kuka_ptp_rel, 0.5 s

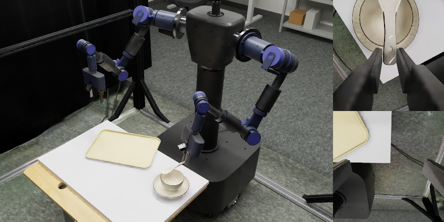R joints 119 -69 -67 -104 14 138 -5, 423 -474 199, 2 1 -100, 0 -100 -1, 90. L joints 61 93 -69 -102 -9 116 -12, 464 240 157, 21 -12 -97, -50 -86 0, 18. Camera 1499 1040 1343, -62 -55 -56, -67 75 0

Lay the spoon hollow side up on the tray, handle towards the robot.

L: PTP_REL {A1 -0.12, A2 0.43, A3 0.75, A4 0.08, A5 0.08, A6 -0.42, A7 -1.63}
L: GRIP(0.0)
